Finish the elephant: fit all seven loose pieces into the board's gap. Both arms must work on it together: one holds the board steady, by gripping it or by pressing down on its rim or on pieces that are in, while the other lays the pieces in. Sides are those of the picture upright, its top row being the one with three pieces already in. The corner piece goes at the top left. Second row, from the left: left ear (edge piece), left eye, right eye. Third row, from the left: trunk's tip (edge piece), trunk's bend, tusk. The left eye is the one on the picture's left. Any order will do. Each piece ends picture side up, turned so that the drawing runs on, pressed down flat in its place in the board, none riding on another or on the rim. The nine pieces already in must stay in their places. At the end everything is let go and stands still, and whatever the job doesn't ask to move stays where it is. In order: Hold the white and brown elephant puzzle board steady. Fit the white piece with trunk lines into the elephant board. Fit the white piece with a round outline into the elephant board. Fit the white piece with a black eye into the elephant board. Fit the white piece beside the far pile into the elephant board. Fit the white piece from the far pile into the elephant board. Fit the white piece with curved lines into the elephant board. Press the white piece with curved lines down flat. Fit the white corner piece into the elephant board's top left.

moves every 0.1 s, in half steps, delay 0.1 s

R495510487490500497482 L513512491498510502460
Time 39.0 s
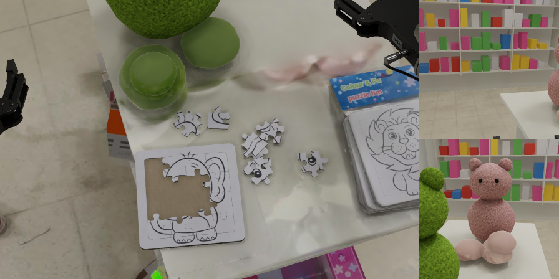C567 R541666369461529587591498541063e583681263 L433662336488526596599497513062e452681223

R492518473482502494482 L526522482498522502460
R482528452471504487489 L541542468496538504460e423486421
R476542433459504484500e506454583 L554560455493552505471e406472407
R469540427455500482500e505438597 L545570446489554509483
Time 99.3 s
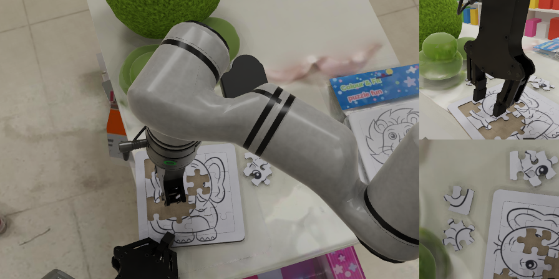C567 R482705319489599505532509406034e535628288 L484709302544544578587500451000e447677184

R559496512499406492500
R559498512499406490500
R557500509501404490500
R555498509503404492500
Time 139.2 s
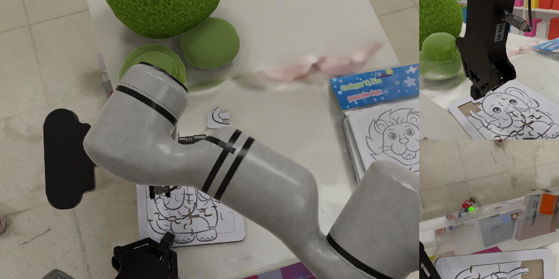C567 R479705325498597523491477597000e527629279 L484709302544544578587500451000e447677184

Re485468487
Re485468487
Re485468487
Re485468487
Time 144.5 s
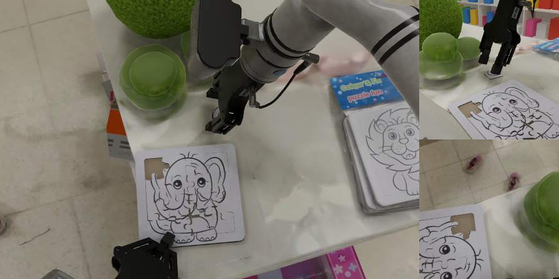C567 R496706345462593501503500600045e556634299 L484709302544544578587500451000e447677184

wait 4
R500510500
R500516500
R500516500
R500512500
R498508500
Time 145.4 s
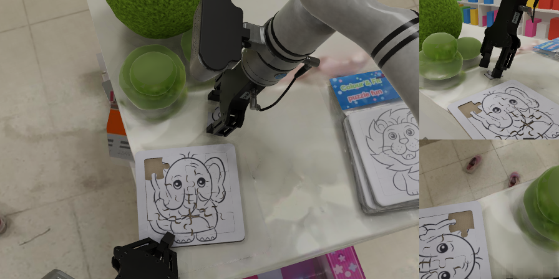C567 R496709345462593501504500600045e556634299 L484709302544544578587500451000e447677184

R498506500
R500504500
R498504500
R498502500502498500481
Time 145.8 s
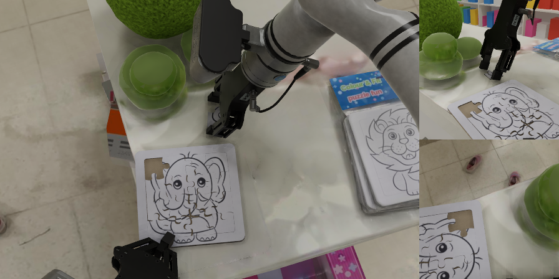C567 R496710345462592501504500600045e556635299 L484709302544544578587500451000e447677184

R500502500502498500481
R502502498500498500488
R502504498
hold
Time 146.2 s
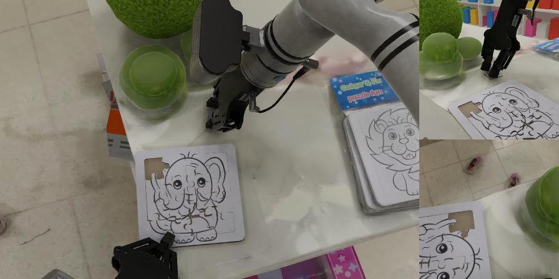C567 R496710345461592501503500600027e556635299 L484709302544544578587500451000e447677184

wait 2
R502498500
R502492500
R502486500
R500482502
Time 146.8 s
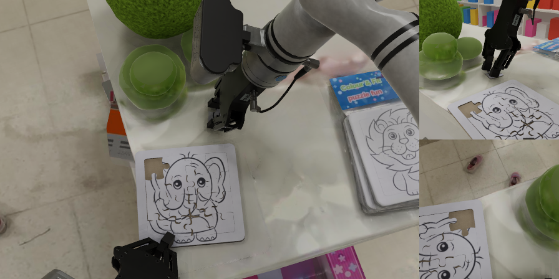C567 R497709345462593501503500600027e556635299 L484709302544544578587500451000e447677184

R496484502
R494492499
R496496500
R496496500
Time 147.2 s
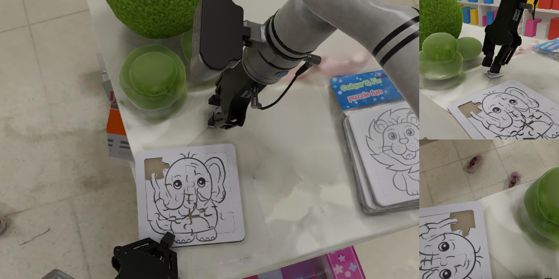C567 R497707345462593501503500600027e556634299 L484709302544544578587500451000e447677184

R496496500
R496496500
R498498500
hold
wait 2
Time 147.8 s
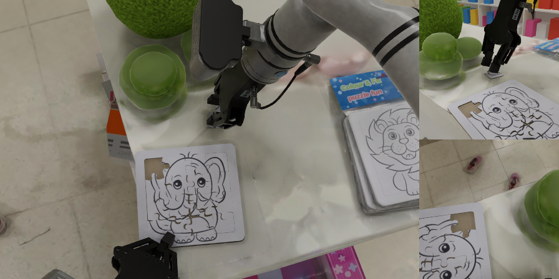C567 R496707345462592501502500600027e556634299 L484709302544544578587500451000e447677184

R502498502500502500519
R502496502500504500519
R502496502500502500512
hold
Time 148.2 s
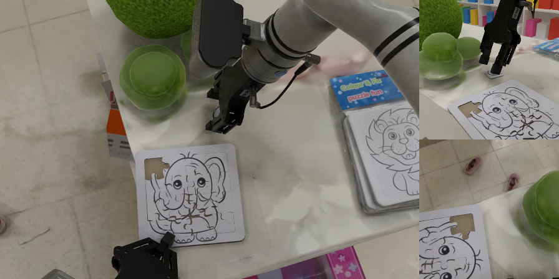C567 R496706345462592502504500600044e556635299 L484709302544544578587500451000e447677184

hold
hold
hold
R500508500500498500500
R500516500500496500500
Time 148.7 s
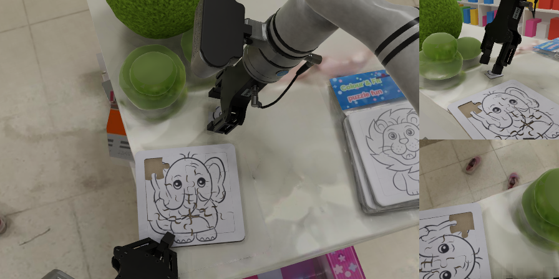C567 R497707346462592501504500600046e556634299 L484709302544544578587500451000e447677184

R498514500
R496510500
R496506500
R498506498
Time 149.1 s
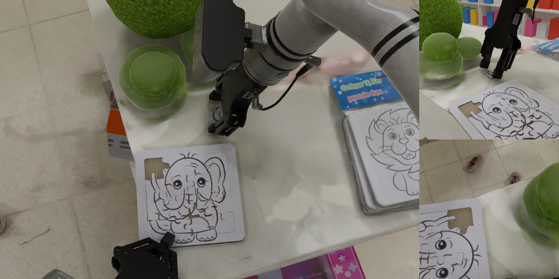C567 R497709346462593501503500600046e556634299 L484709302544544578587500451000e447677184

R498504498
R500504500
R500504500500500500481
R500502500500500498481
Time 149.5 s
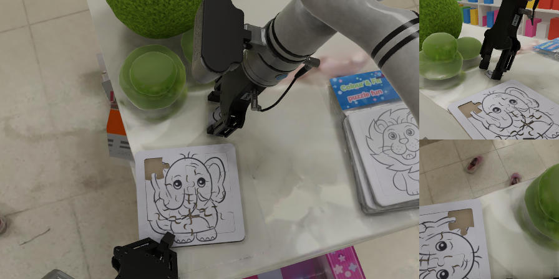C567 R496710346462592501502500600042e555634299 L484709302544544578587500451000e447677184

R502502500500500498488
R502502500500500500493e504506500
R502502500500500500494
R502502498500500500494
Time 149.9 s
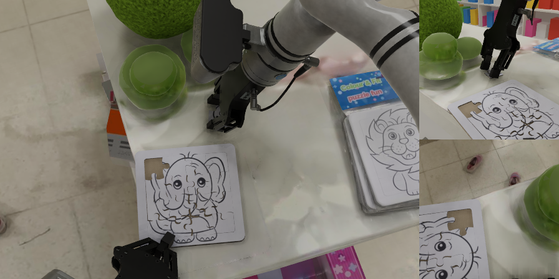C567 R496710346462592501502500600033e555634299 L484709302544544578587500451000e447677184

R500496498
R500492498
R500486500500500500504
R502482502
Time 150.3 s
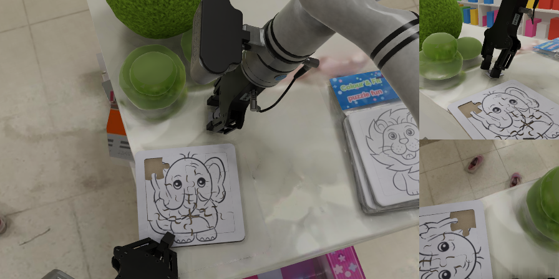C567 R496709345462592501502500600033e556635299 L484709302544544578587500451000e447677184

R500488504500500500490
R498492504
R496494502502500500504
R496494502
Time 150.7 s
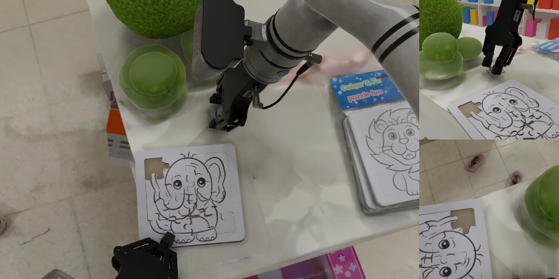C567 R497707345462593501502500600033e555633299 L484709302544544578587500451000e447677184

hold
hold
hold
hold
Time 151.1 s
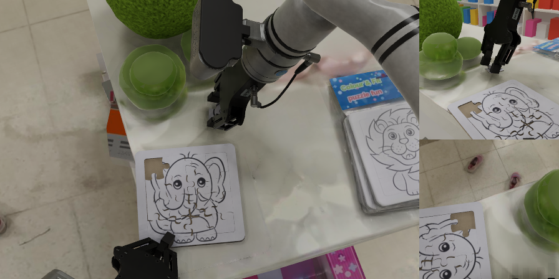C567 R496707345462593501502500600033e556634299 L484709302544544578587500451000e447677184

R491492493500520500500
R483484484500538500500
R471494467500556500500
R478502476500544500500
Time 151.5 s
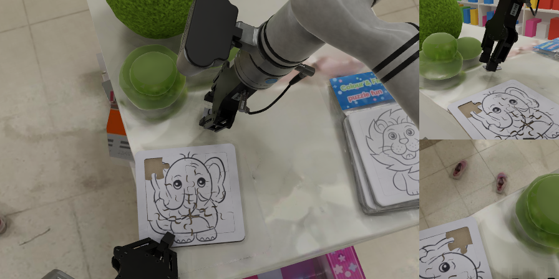C567 R494705344464593509525500597033e558640298 L484709302544544578587500451000e447677184

R467504465502550502490
R461502462502584500504
R447502447502588500500
R445500447502590500500
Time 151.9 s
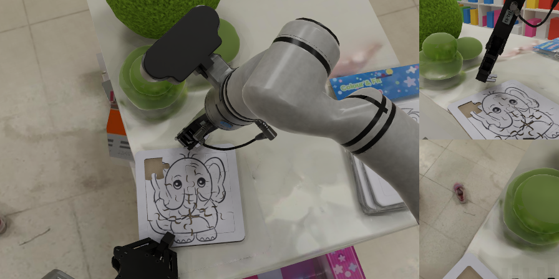C567 R488705338473593527572501569033e553648293 L484709302544544578587500451000e447677184

R443498444502588498500
R456506456502562498490e417448460
R467512469504534498504e446454473
R487510491502518498500
